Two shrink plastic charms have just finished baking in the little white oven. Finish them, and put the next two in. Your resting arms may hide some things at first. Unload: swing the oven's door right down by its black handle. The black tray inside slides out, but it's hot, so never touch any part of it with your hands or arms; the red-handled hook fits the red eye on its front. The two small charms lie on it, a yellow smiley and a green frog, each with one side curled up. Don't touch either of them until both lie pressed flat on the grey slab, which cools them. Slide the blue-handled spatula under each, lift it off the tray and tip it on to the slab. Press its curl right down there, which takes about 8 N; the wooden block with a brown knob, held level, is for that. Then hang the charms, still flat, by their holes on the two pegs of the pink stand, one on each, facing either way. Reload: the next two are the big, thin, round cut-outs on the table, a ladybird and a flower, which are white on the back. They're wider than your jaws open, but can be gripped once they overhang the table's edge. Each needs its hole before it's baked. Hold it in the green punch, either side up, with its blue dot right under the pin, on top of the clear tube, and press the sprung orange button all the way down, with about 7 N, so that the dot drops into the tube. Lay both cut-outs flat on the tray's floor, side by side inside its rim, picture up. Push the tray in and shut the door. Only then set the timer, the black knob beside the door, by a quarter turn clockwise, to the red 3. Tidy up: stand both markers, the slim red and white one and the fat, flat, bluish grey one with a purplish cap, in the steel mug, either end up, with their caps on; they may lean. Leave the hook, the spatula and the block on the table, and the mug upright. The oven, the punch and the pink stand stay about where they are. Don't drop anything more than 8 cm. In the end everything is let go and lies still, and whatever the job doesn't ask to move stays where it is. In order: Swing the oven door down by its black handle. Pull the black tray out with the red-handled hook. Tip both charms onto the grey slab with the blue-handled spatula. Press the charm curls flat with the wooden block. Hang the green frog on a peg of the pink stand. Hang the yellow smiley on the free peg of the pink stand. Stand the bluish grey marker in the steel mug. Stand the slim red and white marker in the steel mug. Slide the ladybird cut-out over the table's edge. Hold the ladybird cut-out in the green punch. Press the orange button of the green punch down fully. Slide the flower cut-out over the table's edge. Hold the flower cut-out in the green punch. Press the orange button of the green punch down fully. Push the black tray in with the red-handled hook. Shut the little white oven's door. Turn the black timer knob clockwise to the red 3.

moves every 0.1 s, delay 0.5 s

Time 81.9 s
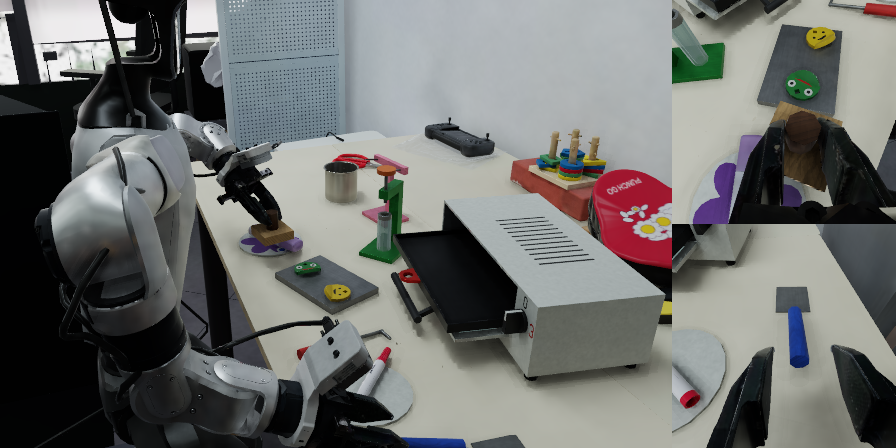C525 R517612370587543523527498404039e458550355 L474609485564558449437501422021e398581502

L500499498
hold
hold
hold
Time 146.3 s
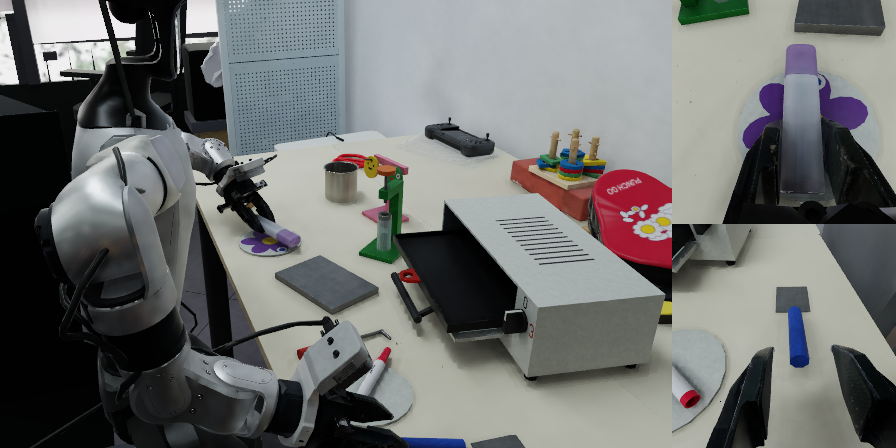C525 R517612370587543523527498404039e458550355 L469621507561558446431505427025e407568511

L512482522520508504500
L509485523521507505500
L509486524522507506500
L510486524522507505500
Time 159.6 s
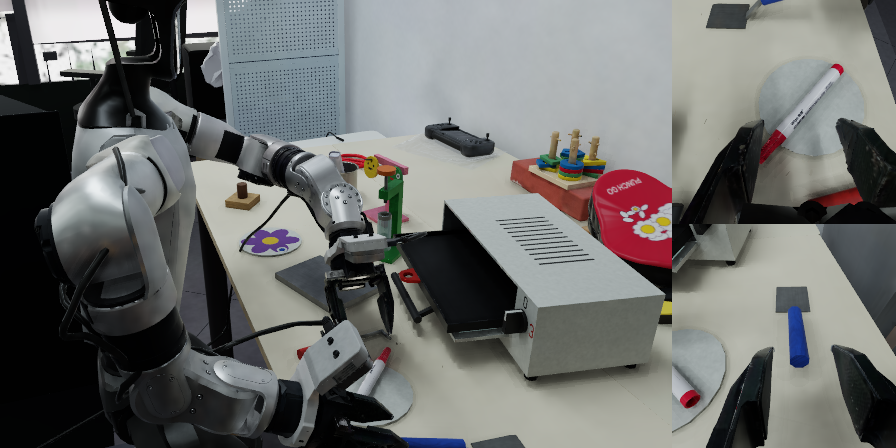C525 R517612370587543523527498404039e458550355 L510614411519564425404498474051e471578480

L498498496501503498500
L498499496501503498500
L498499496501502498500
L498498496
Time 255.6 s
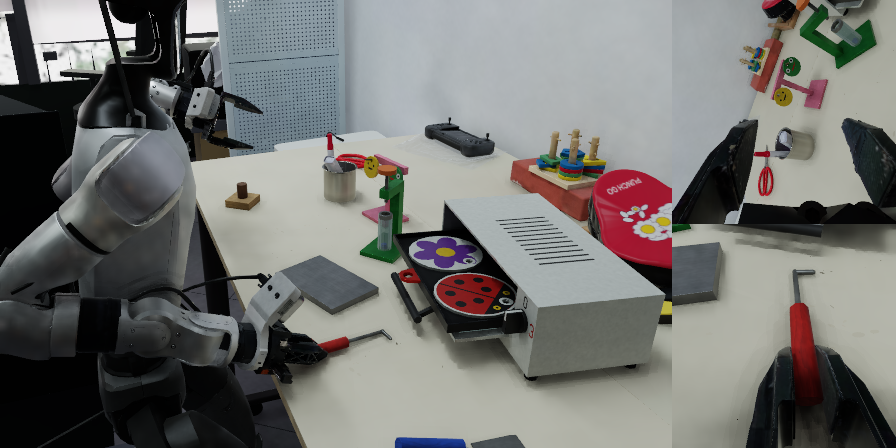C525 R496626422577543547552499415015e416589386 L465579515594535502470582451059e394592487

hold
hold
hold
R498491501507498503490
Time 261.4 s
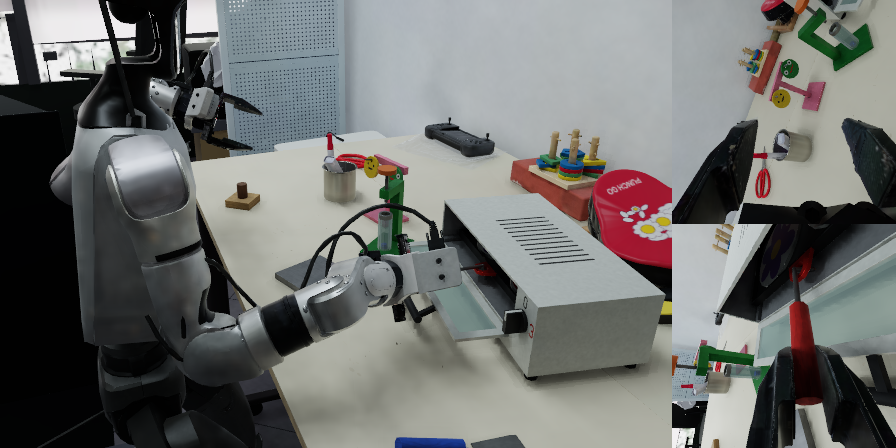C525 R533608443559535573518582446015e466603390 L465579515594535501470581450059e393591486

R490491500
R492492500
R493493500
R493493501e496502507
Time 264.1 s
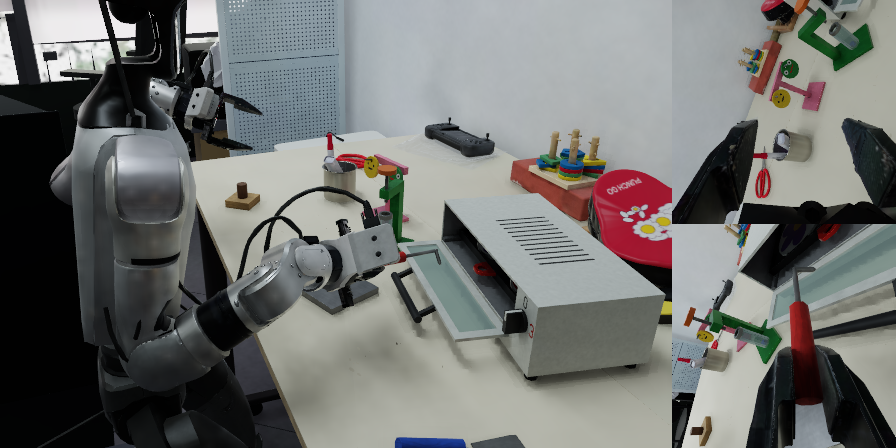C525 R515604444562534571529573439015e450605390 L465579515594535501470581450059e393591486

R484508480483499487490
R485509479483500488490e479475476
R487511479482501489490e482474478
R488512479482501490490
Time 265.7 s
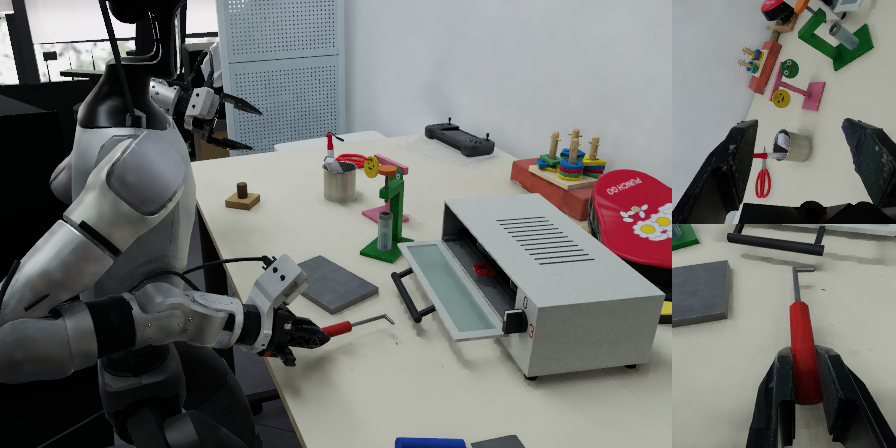C525 R497621423575545548553502415015e425587371 L465579515594535501470581450059e393591486

R497507498
R497504498
R497502498
R497502498
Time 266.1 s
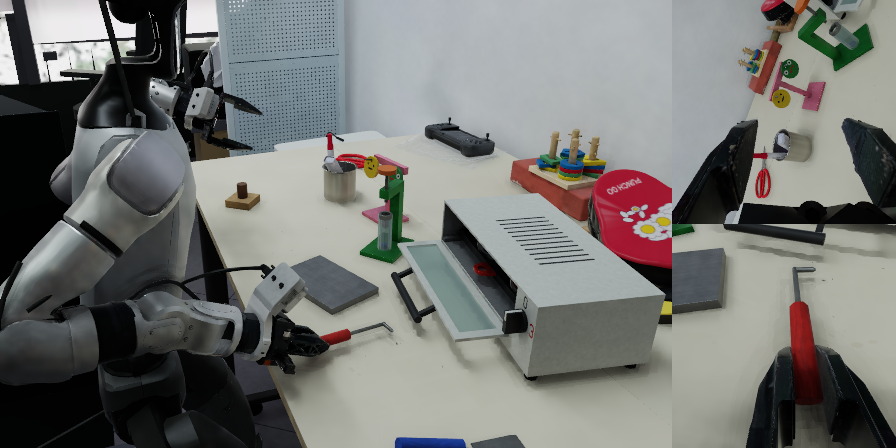C525 R497624423576545547553499415015e425587371 L465579515594535501470581450059e393591486

R497502498499501501526
R497502498499501501526
R497502499499500501520
R498501499
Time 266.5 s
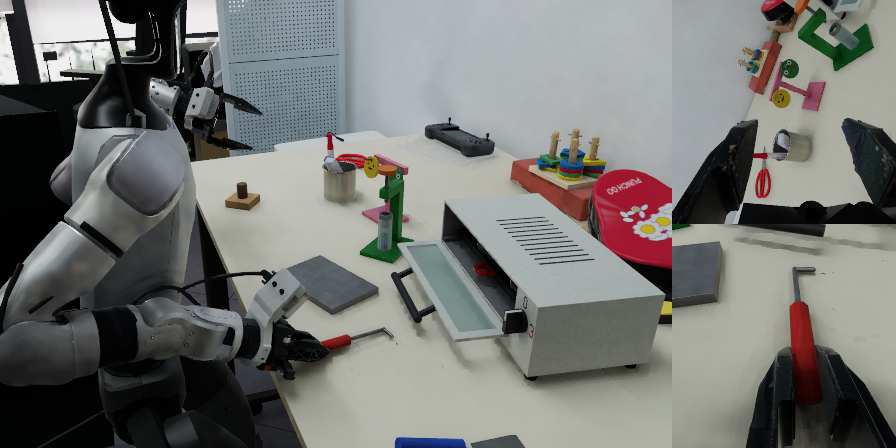C525 R497626423576546547553500415015e426588371 L465579515594535501470581450059e393591486

hold
hold
hold
hold
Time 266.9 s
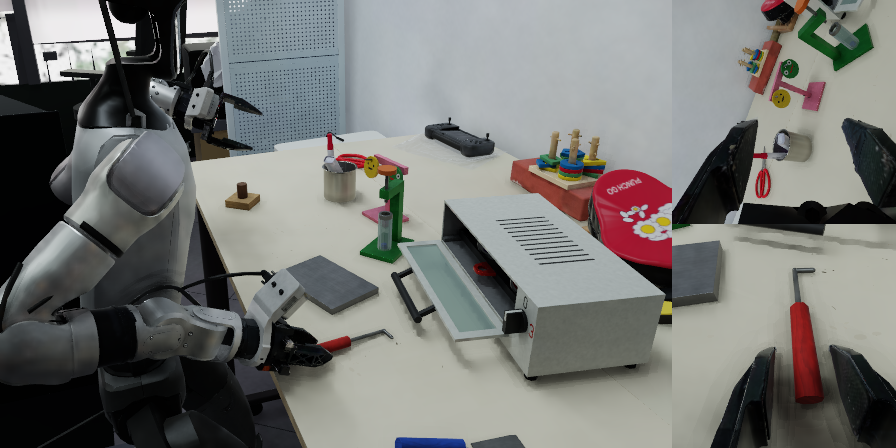C525 R496626423576546547552500415038e425587371 L465579515594535501470581450059e393591486

hold
hold
hold
R511488507
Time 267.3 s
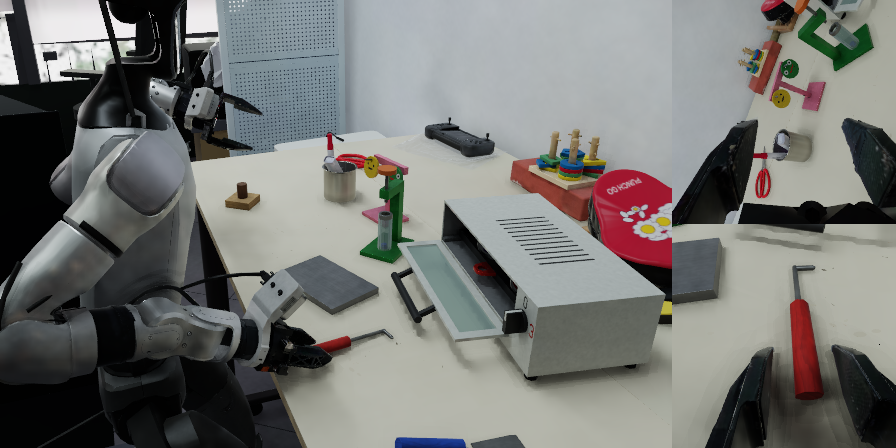C525 R496626422575546546553499415040e426588371 L465579515594535501470581450059e393591486

R522476515
R529473520496499498494
R527480521492498497494
R525487520489497497500
R522493520487495497500
R519498518485494497500
R512502512488495498500
R510504509487494498500
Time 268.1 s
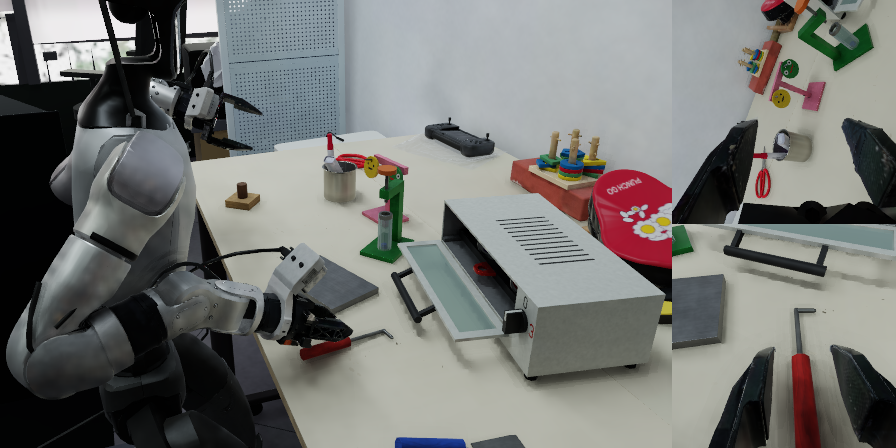C525 R503619427576545547553497415038e432593373 L465579515594535501470581450059e393591486

R511503509485492497500
R509501507488494497500
R507503505488493497500
R507502506486491496500e531490498
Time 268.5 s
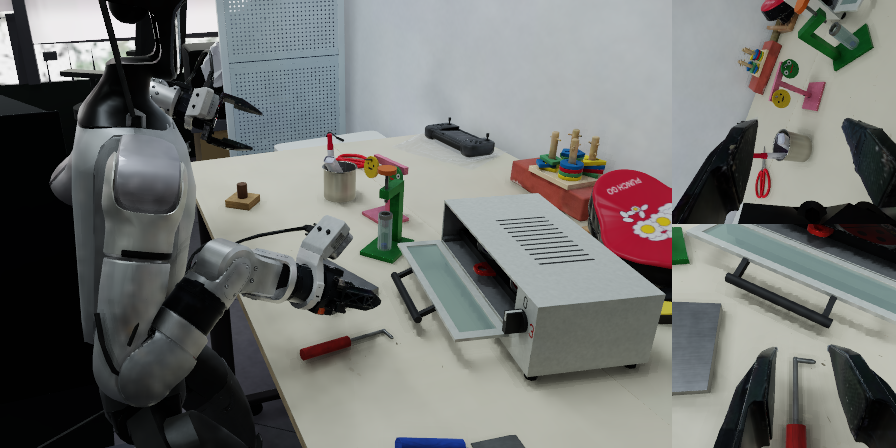C525 R513614435577546545558480421035e450602380 L465579515594535501470581450059e393591486

R508499505489493496500
R505501505489492497500
R507501504487490496500
R508499505484488494500
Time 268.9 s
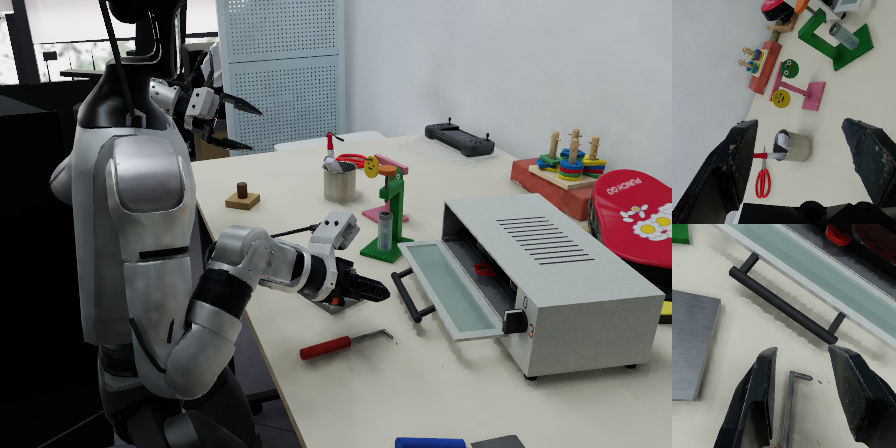C525 R515614438575550544563467430035e460602382 L465579515594535501470581450059e393591486

R507500504483488495500
R506500503484488495500
R506501502484488495500
R506500502484488495500
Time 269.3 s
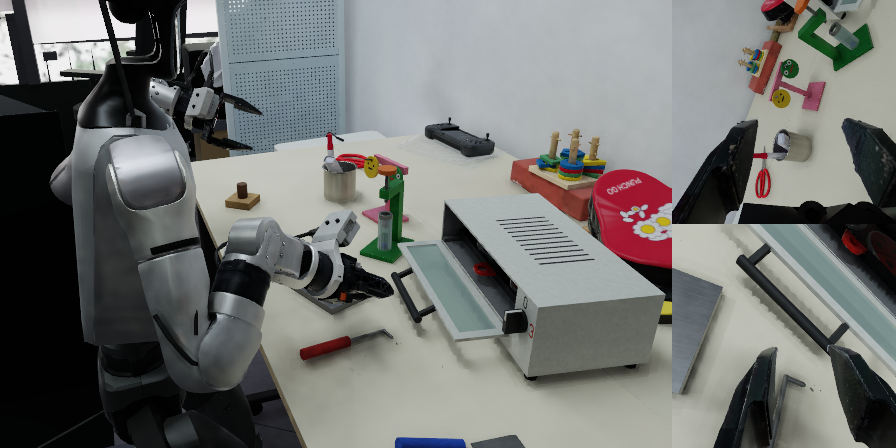C525 R517615440572554544569454444035e469599381 L465579515594535501470581450059e393591486

R506499502483487495500
R506499500484488495500e526469500
R506499499485488495500e523468500
R505499499486488495500
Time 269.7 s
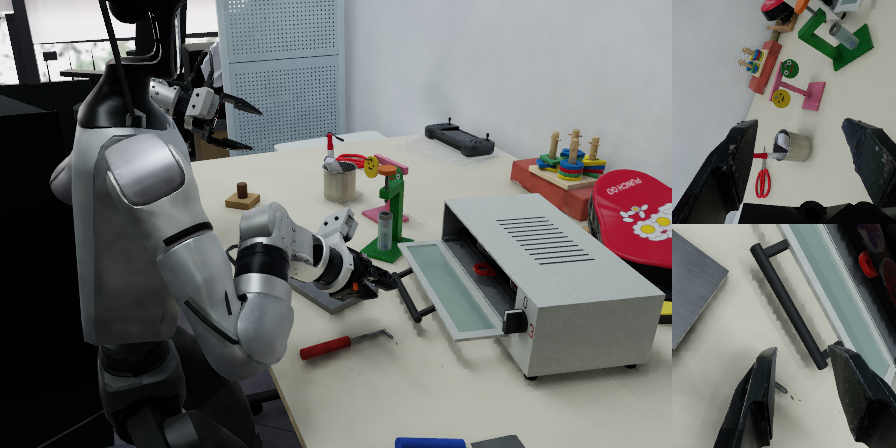C525 R518615441569558544573441465035e478593381 L465579515594535501470581450059e393591486

R505497500487488494500
R506496501492493496500
R507494502498497497500
R508492503501500497500
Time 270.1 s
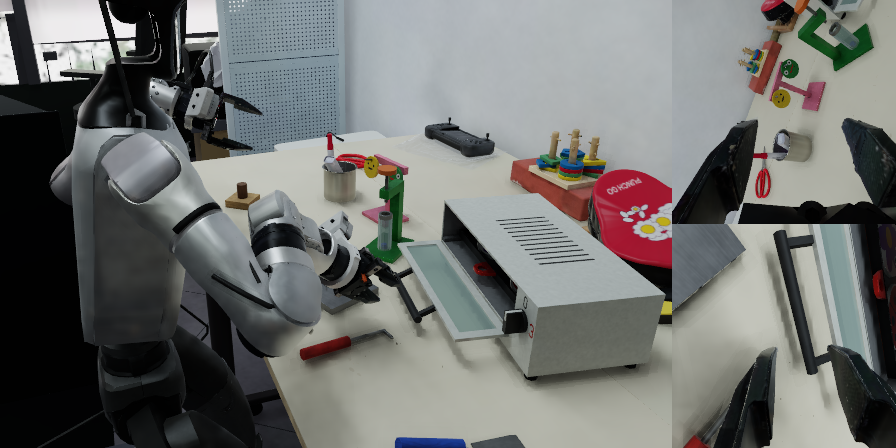C525 R518616441564564543573432494035e487583380 L465579515594535501470581450059e393591486

R511490503502501496500
R511489504502501496500
R511489504502501496500
R509491503502502497500
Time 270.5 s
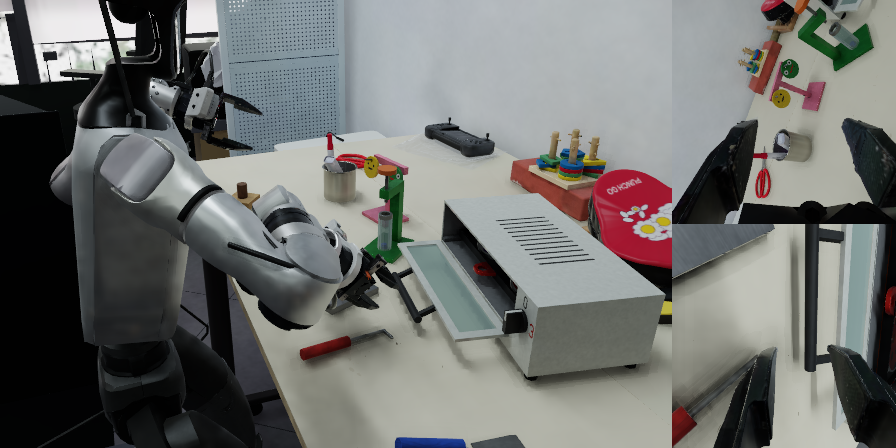C525 R518617439560569541570430514035e492575380 L465579515594535501470581450059e393591486

R506494501501501498500
R504496501
R502498500
hold
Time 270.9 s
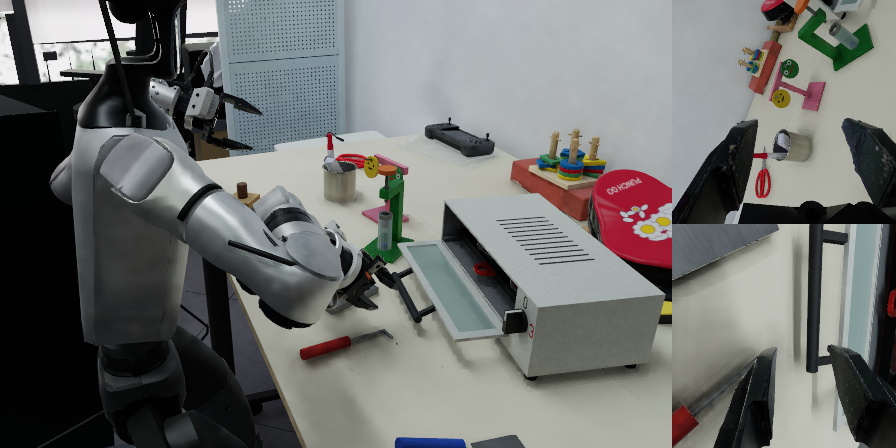C525 R518617440559569542570430515035e492575380 L465579515594535501470581450059e393591486

hold
hold
R508510507
R517520514
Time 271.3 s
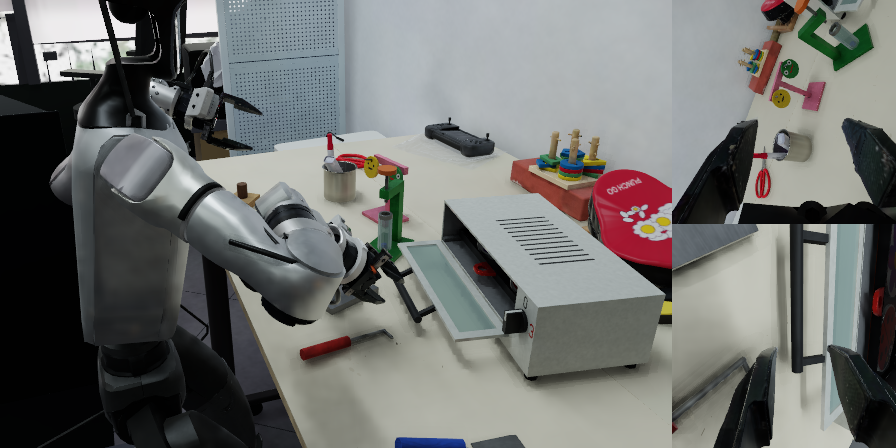C525 R520615440562567542569429513035e493574381 L465579515594535501470581450059e393591486

R516518511
R515516508
R514515508
R510510507
R505504503
R502500501501500499495
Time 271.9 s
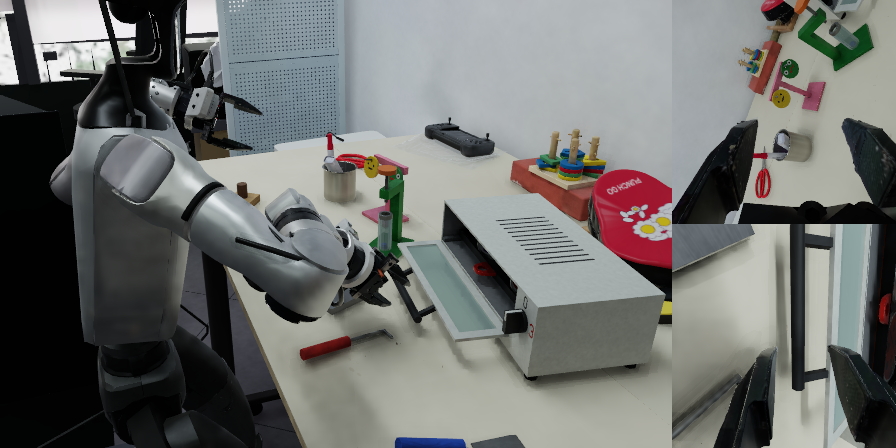C525 R523619443561567542569429513035e493575383 L465579515594535501470581450059e393591486

R501499501501500499495
R501499501501500499494
R500500499500501500494
R500500499500501500494
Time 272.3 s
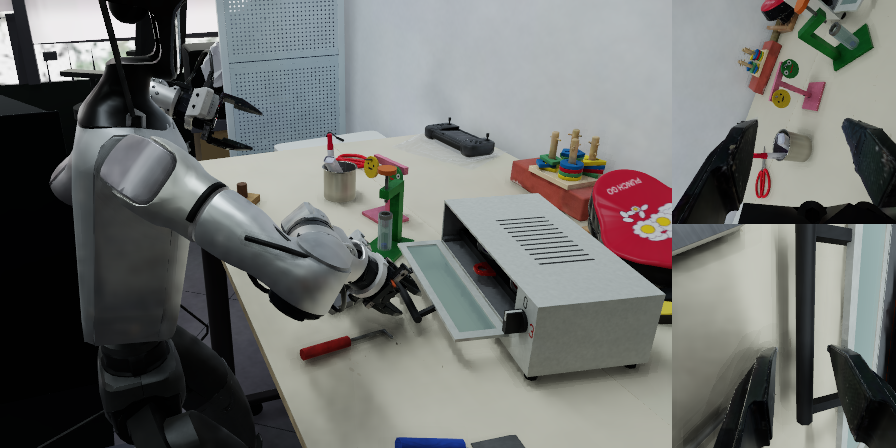C525 R527624445561567542569429513035e494576385 L465579515594535501470581450059e393591486

R500500500500500500494
R499500501500500500494
R499500501500500500494
R500500500500500500494
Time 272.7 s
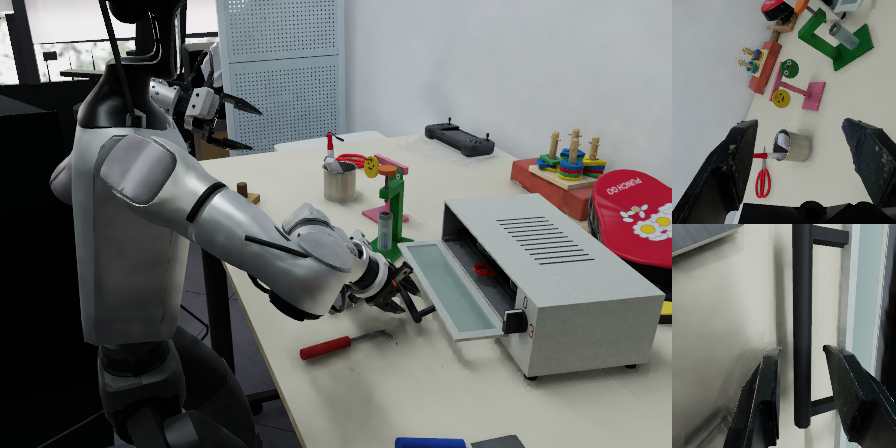C525 R527623446562566542568428513029e494576385 L465579515594535501470581450059e393591486

R500500499500500501494
R500500500500500501494
R500500500500500501495
R500500501500500500495
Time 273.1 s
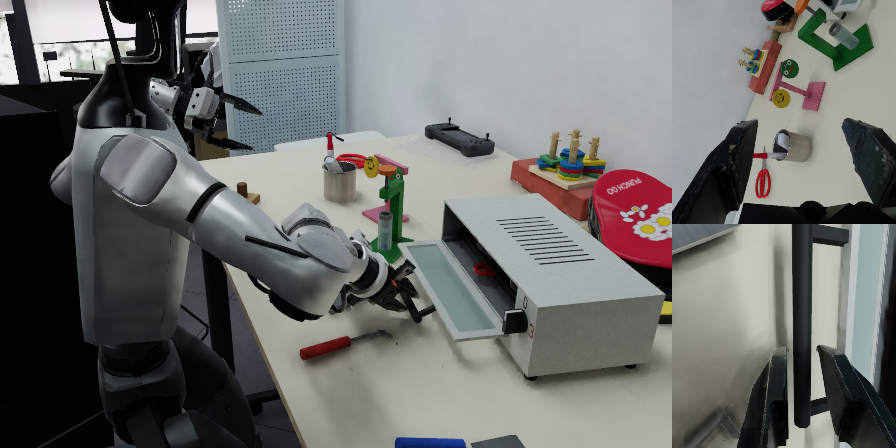C525 R527623446562566542568428513020e494576386 L465579515594535501470581450059e393591486

R500500501500500500495
R500499500500500500495
R500499501500500500495
R500493501501500498507
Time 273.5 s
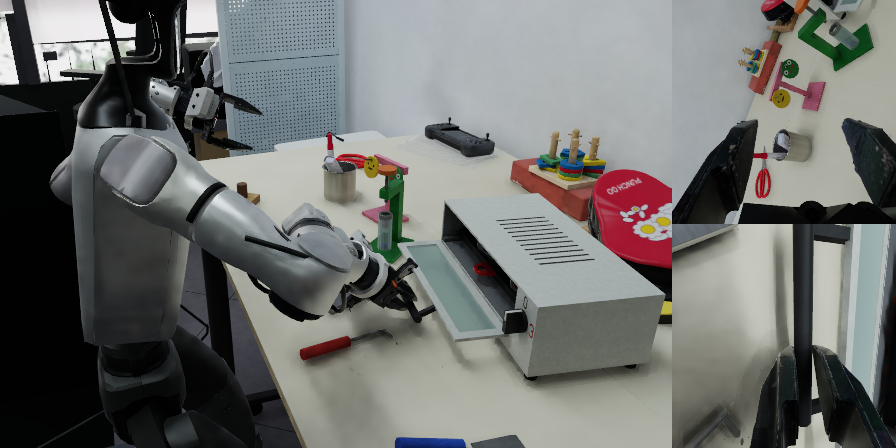C525 R527624445562567542569428513012e494576385 L465579515594535501470581450059e393591486

R499486500501500496500
R500477500502500494500
R502473501502500493500
R506469502502500492500
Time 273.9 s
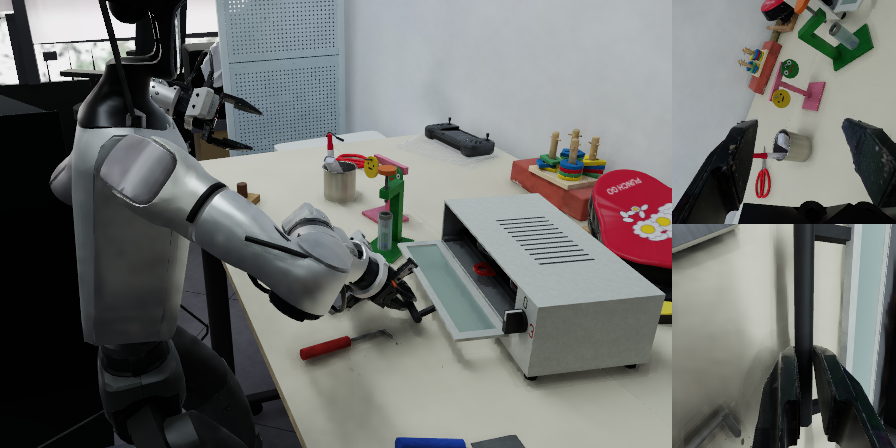C525 R527624445562567542569428513011e494576385 L465579515594535501470581450059e393591486

R509465502502500490500
R515462503503500488500
R520460504504500487500
R525461505504501487500
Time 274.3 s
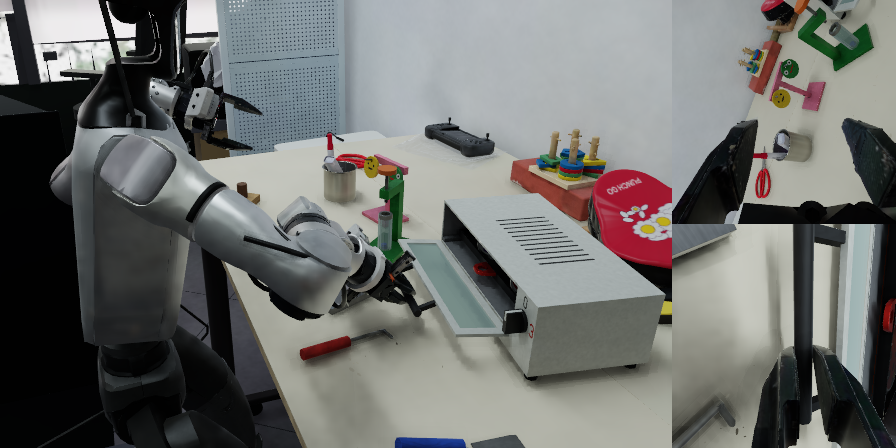C525 R527620445564565542567427513012e494575385 L465579515594535501470581450059e393591486

R530461505504501486500
R531469505503501487500
R532472505503501487500
R529480504502501490500
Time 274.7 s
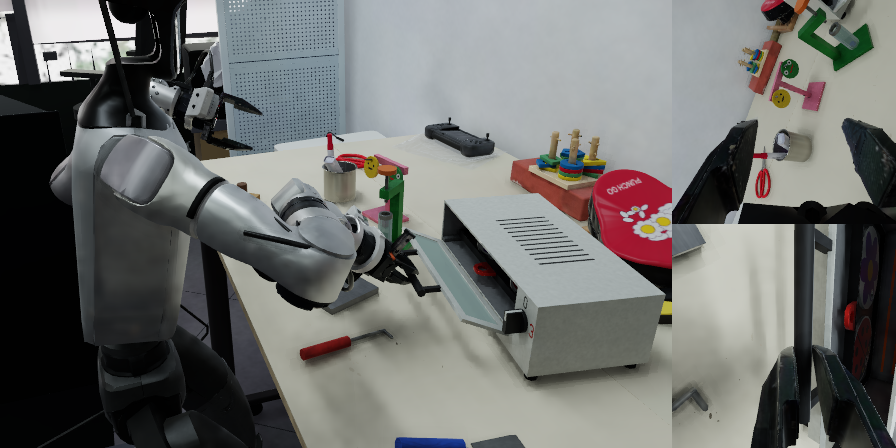C525 R528611446567561543562423513012e496572385 L465579515594535501470581450059e393591486

R524485502502501492500
R520489501501501493500
R514492500501501495500
R513493500501501495500
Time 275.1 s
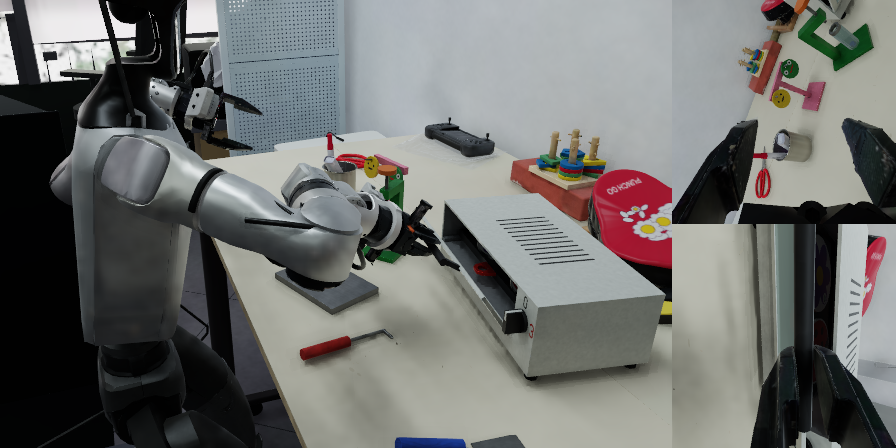C525 R536600448574550545552415510012e497567386 L465579515594535501470581450059e393591486

R513493500501501496500
R513493500500501495500
R513494500500501495500
R510494499500501496500
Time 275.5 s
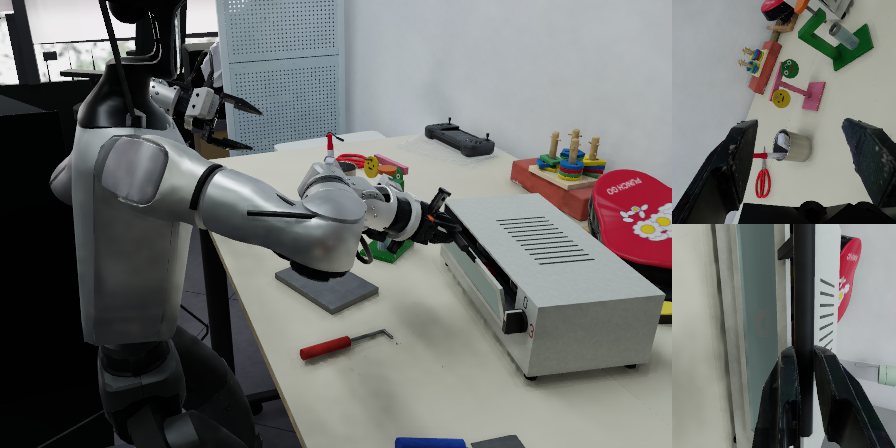C525 R543597449577544546545411509011e498565386 L465579515594535501470581450059e393591486

R510494499500501496500
R511495499500501496500
R510495499500501496500
R507495498500501497500
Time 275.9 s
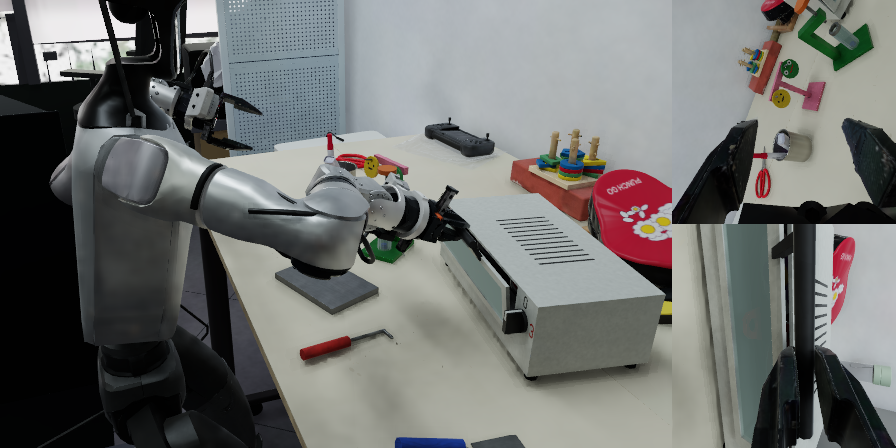C525 R546596450578542546543410508012e498565387 L465579515594535501470581450059e393591486

R505496498
R504496498
R504496498
R504496498
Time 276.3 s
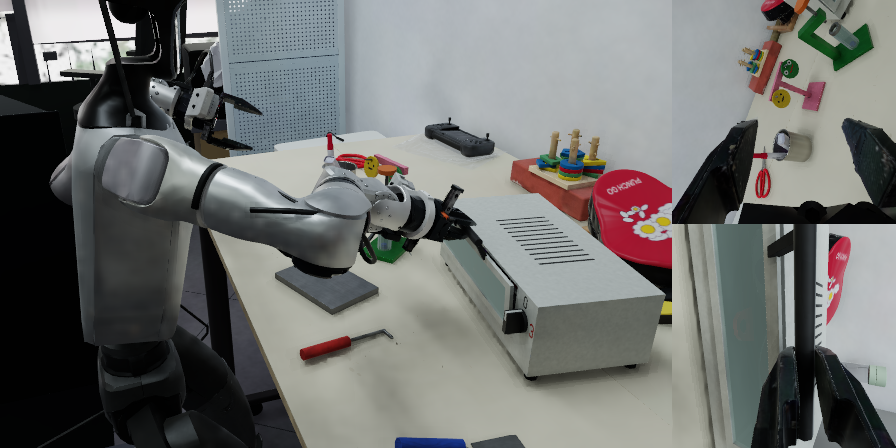C525 R548595450579540546541409508012e498565387 L465579515594535501470581450059e393591486

R504496498
R503496498
R503496498
R502496499
R502497499
R502497499
R502497499
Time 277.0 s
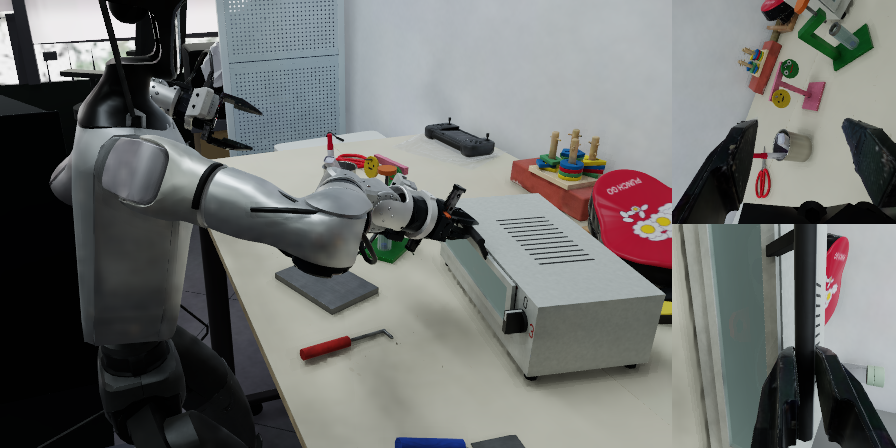C525 R549595450579539547540409508012e498565388 L465579515594535501470581450059e393591486

R502497499
R502497499
R502497499
R502497499
R501498499
R501498499
R501498499
R501498499
R501498499
R501498499
R501498499
R501498499
R501498499
R501498499
R504498500
R506498500
R505498501
R503499501
R502499500
R502499500
R502499501
R502499500
R502499501
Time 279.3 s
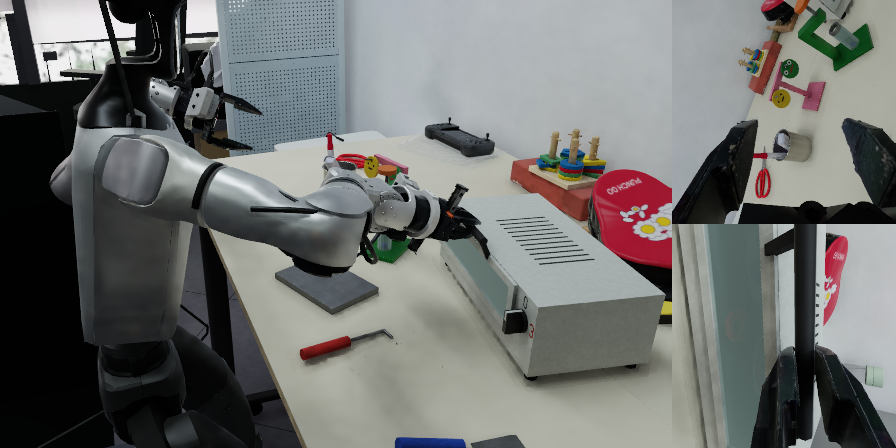C525 R550595450579539547540409508012e498565388 L465579515594535501470581450059e393591486

R502499501
R503499500
R502499501
R502499501
R502499500
R502499500
R502499501500500500518
R502499501500500500518
R501502501500500501510
R498506502
R497506503
R496505503
R496505503
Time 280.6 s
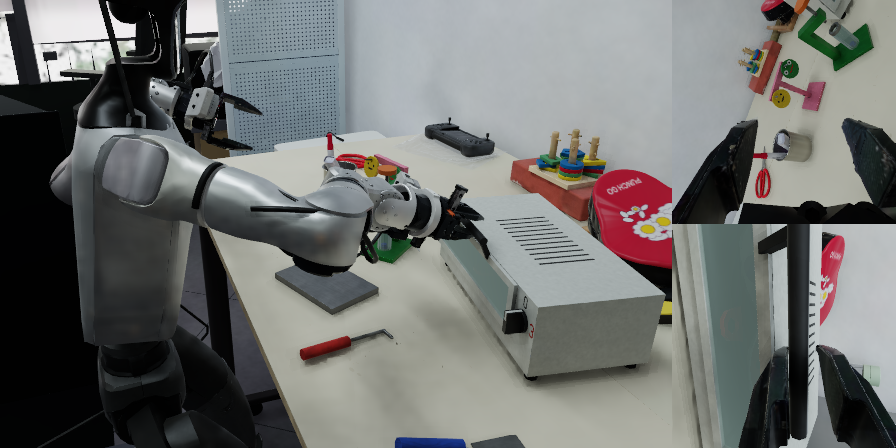C525 R551594450580537546538408508024e498564388 L465579515594535501470581450059e393591486

R486501497
R477496491
R470493487500500502500
R468492488
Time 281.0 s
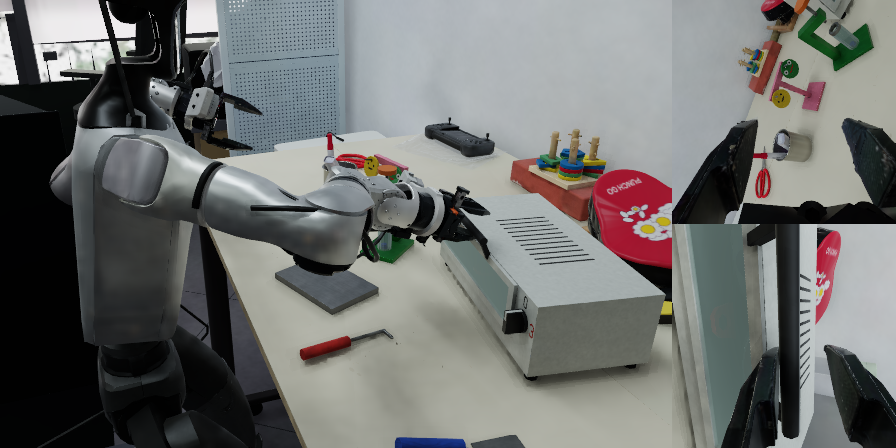C525 R552593450581537545538408508030e498564388 L465579515594535501470581450059e393591486

R470495487507502504495
R472502485512504507495
R478505487517506507500
R485502489519507506500
R490505489519507506500
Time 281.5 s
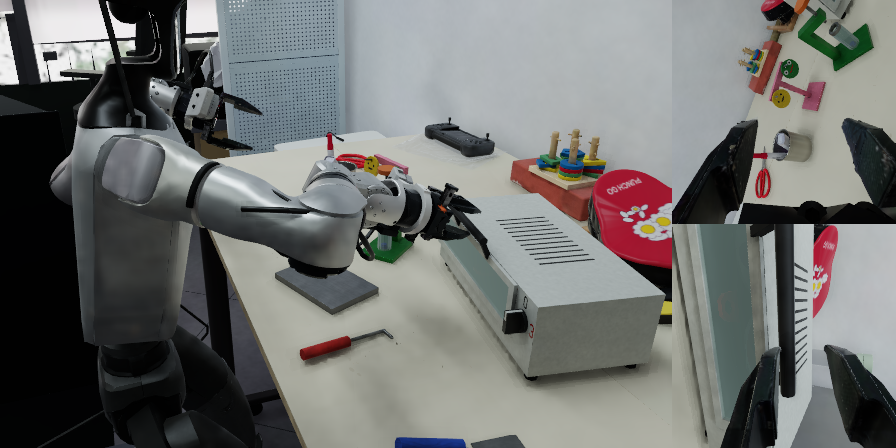C525 R546590445582536544537407506030e497564384 L465579515594535501470581450059e393591486

R493506489520507506500
R495508491520506506500
R495507494519505505500
R496509494519505505500
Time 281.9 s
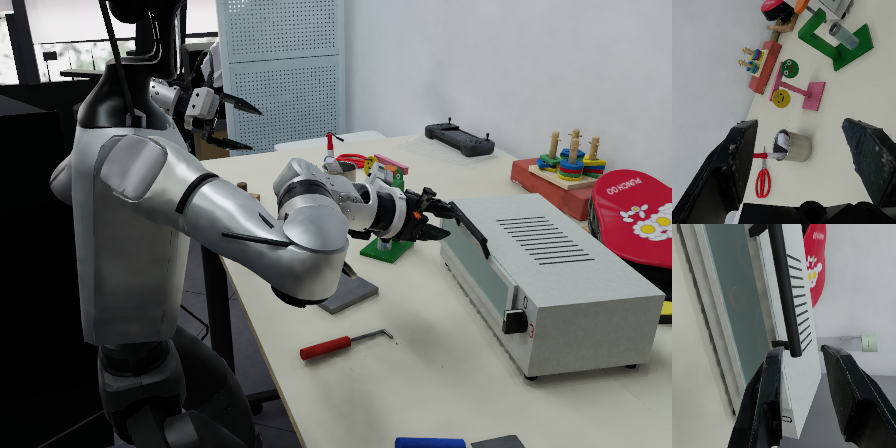C525 R539589439584533542541409489026e493569378 L465579515594535501470581450059e393591486

R498511493519506506500
R499513492519506506500
R499512492519506506500
R499513491519506506500
